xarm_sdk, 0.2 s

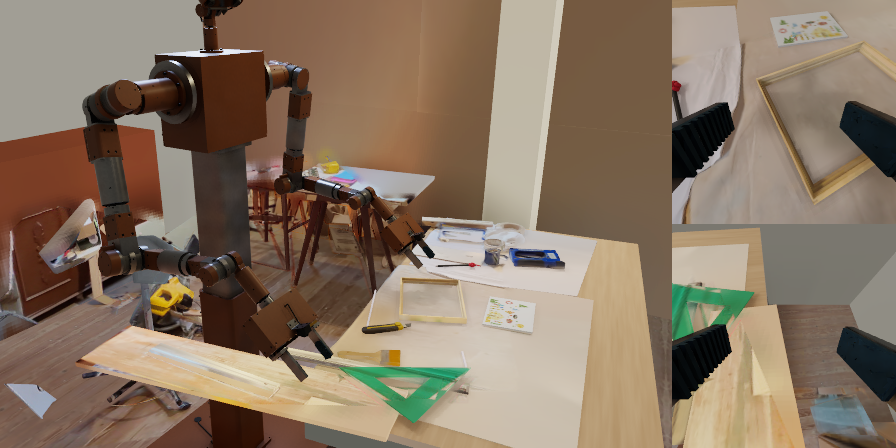R 601 -396 148, 75 0 -67, -2 -100 -1, 88. L 529 380 91, 74 -1 -67, -1 -100 0, 88. Base. Camera 1217 -1315 873, -49 80 -34, 85 52 0
right.set_servo_cartesian([601.3, -395.9, 147.6, -178.7, -48.2, -1.9])
right.set_gripper_position(850)
left.set_servo_cartesian([528.7, 380.0, 91.0, 180.0, -47.9, -0.5])
left.set_gripper_position(850)
base.move(0.0, 0.0, 0.0)

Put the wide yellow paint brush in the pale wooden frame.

right.set_servo_cartesian([601.4, -395.9, 147.8, -178.7, -48.2, -2.0])
left.set_servo_cartesian([528.7, 379.8, 91.0, 180.0, -47.9, -0.6])
base.move(8.1, -5.3, -0.5)
